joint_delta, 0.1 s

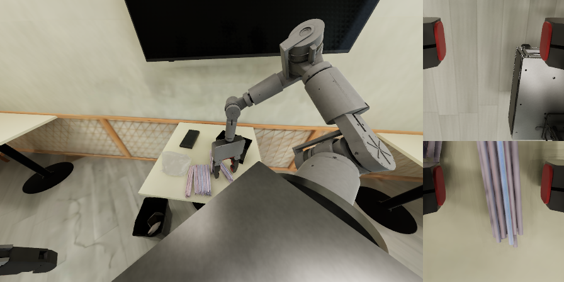R joints 29 66 -52 -92 121 54 63, 424 -389 26, 0 0 -100, -32 -95 0, 106. L joints -149 -63 125 -110 -74 133 -66, 459 420 173, -1 -4 -100, 0 -100 4, 106. Torso joints 505. Base. Head -38 42. Camera 121 -35 717, 58 -46 -67, -62 -78 0

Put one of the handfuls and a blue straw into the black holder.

R487491508534502518431500 B500500500 E501500
